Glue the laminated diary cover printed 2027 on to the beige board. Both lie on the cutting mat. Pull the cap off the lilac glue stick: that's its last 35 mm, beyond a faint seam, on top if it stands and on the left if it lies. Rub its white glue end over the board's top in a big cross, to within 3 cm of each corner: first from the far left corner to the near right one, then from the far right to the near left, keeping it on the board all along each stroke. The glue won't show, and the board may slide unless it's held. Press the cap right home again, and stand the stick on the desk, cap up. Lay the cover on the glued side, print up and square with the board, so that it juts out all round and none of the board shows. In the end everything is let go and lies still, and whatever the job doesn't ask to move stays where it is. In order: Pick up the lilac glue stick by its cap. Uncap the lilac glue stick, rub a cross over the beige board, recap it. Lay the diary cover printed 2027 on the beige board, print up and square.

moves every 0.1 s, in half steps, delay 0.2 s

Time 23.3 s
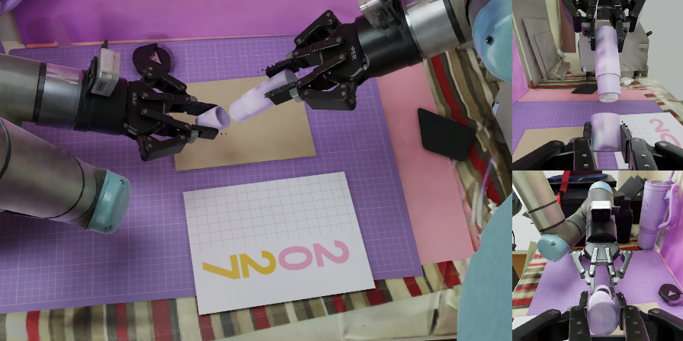C562 R512663362416553493492502600031 L494684362594534506506500400031

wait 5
R496504500502502502490
R494508500504504506490
R490514499504504506490
R488514499502502506490
R482518497
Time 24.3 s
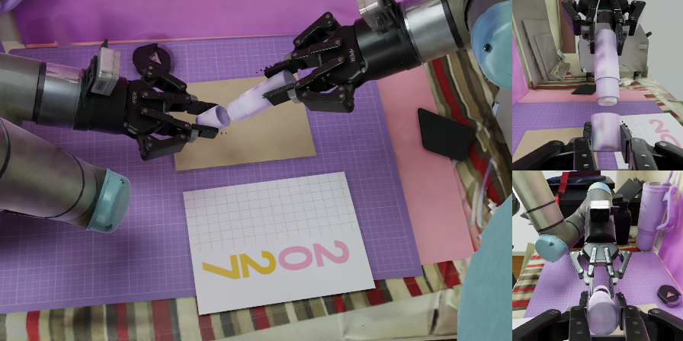C562 R511664362414551495494500600031 L494684362594534506506500400031

R476520495
R472522495
R474522497
R478518497
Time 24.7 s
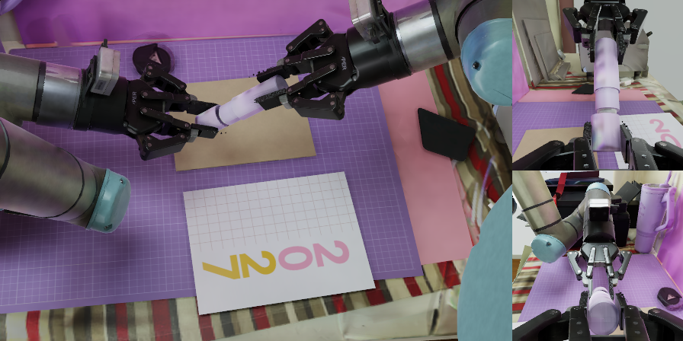C562 R508667362413550496495499600031 L494684362594534506506500400031

R482514497
R486510497
R488510497
R492506498
